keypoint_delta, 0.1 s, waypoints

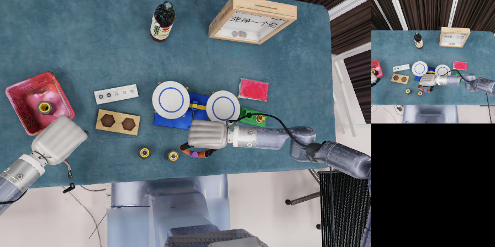R 219 754 -52, -16 72 -68, -97 2 25, 17, tips -12 100 116, -26 122 138, -29 76 89, -43 78 74, -58 79 61. L -119 743 -17, 18 97 -18, 70 0 71, 0, tips 2 101 106, 25 107 138, 23 80 76, 40 82 68, 57 81 60. Camera 894, 25 97 5, 97 -25 0

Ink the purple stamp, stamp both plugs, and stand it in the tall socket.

R558491514459499509494498505t500499501i500499500 L501501499502500504496500498t500500500i500500500
